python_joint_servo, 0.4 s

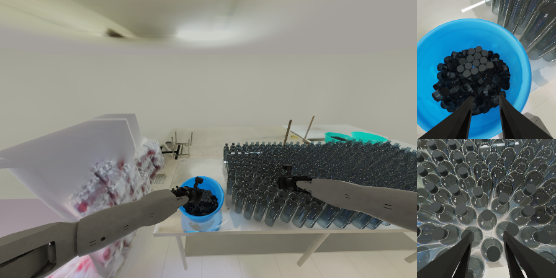R joints -85 -67 111 98 -111 -11 -35, 678 -393 296, 70 -7 -71, -10 -100 0, 44. L joints 56 51 -82 -101 84 31 -25, 632 123 239, 57 -33 -75, -50 -87 0, 35. Torso joints -41. Base. Head 0 27. Camera 148 59 875, 89 0 -45, 0 -100 -1
right.servo_j([-1.483, -1.164, 1.943, 1.703, -1.931, -0.199, -0.605])
right.gripper.move(0.044)
left.servo_j([0.983, 0.896, -1.438, -1.768, 1.468, 0.542, -0.435])
left.gripper.move(0.035)
torso.move(-0.041)
base.move(0.000, 0.000, 0.000)
head.move(0.000, 0.466)

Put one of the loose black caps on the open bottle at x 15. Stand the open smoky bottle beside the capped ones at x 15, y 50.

right.gripper.move(0.045)
left.gripper.move(0.036)
base.move(0.018, 0.010, -0.002)
